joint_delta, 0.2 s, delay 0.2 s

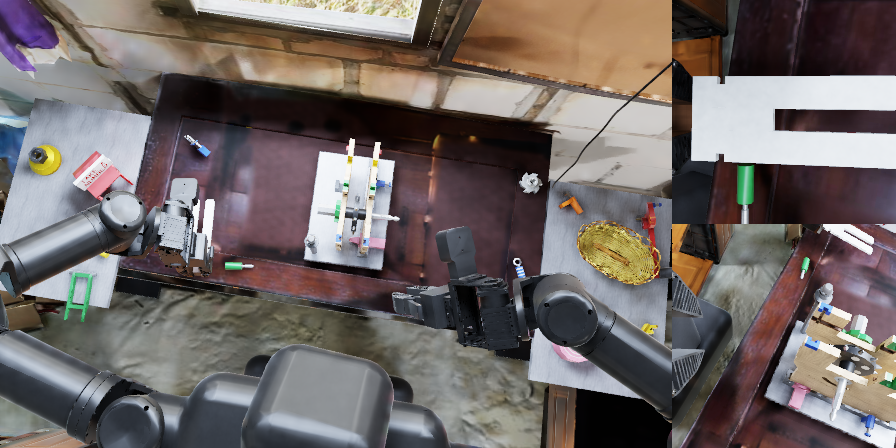R joints -96 -79 94 -143 -155 46 -45, 248 -114 290, 8 48 -87, 43 -81 -41, 24. L joints 90 105 61 -114 155 39 63, 254 303 84, -21 -3 -98, 15 -99 0, 18. Camera 148 -8 1376, 19 3 -98, 16 -99 0

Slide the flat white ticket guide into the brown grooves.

R500500500500500500500499 L538518484236464234576482
